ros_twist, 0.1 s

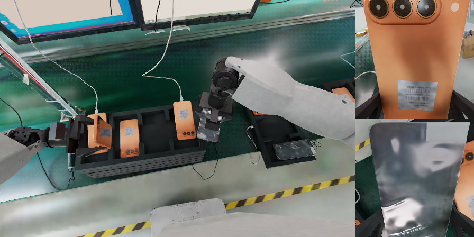R 442 -111 228, -12 5 -99, 40 92 0, 75. L 399 254 295, -6 -99 -10, -97 9 -22, 75. Base. Head -9 63. Camera 168 49 803, 45 -6 -89, -15 -99 -1

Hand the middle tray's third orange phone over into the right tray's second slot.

right_twist: {linear: {x: -0.060, y: 0.227, z: -0.053}, angular: {x: -0.06, y: 0.12, z: 0.51}}
right_gripper: {position: 0.035}
left_twist: {linear: {x: -0.024, y: 0.019, z: 0.025}, angular: {x: -0.36, y: 0.22, z: 0.25}}
left_gripper: {position: 0.035}
cmd_vel: {linear: {x: 0.000, y: 0.000}, angular: {z: 0.01}}
head: {pan: 0.00, tilt: 0.00}
